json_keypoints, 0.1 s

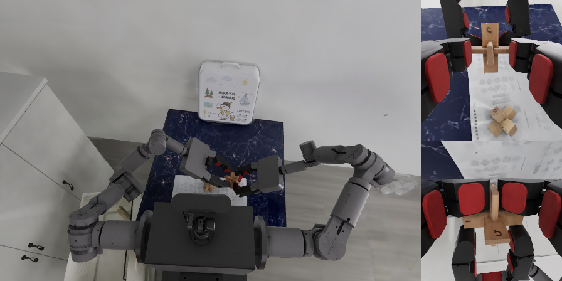R 364 -136 78, 0 77 -63, -99 8 9, 1. L 367 -108 146, -12 -74 -66, -98 20 -4, 72. Camera -156 -29 1333, 54 2 -84, 4 -100 1
{"right": {"points": [364.1, -228.7, 153.8, 374.5, -136.6, 76.8, 353.5, -135.0, 78.8]}, "left": {"points": [382.1, -19.9, 225.9, 322.4, -99.4, 144.5, 412.2, -117.5, 147.9]}}

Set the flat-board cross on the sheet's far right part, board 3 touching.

{"right": {"points": [362.4, -230.3, 152.4, 372.2, -138.2, 75.5, 352.0, -136.7, 77.4]}, "left": {"points": [382.0, -19.6, 224.4, 344.6, -103.7, 143.8, 391.0, -112.7, 145.6]}}
